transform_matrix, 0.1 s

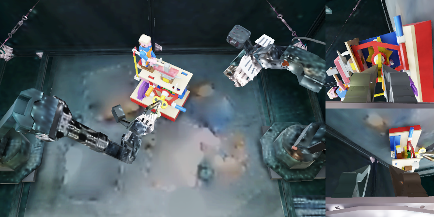R 193 -236 231, 40 48 -78, -78 62 -2, 37. L 145 -19 100, 89 -46 -1, 12 24 -96, 6. Camera -313 -21 961, 45 -1 -89, -1 -100 1
right matrix: -0.477 -0.782 0.401 0.193 -0.619 0.623 0.479 -0.236 -0.624 -0.020 -0.781 0.231; gripper: 0.037
left matrix: -0.450 0.116 0.886 0.145 -0.853 0.237 -0.465 -0.019 -0.264 -0.965 -0.008 0.100; gripper: 0.006

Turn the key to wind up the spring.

right matrix: -0.477 -0.782 0.402 0.193 -0.618 0.623 0.479 -0.236 -0.624 -0.020 -0.781 0.231
left matrix: -0.336 0.314 0.888 0.145 -0.634 0.621 -0.460 -0.020 -0.696 -0.718 -0.010 0.100; gripper: 0.000
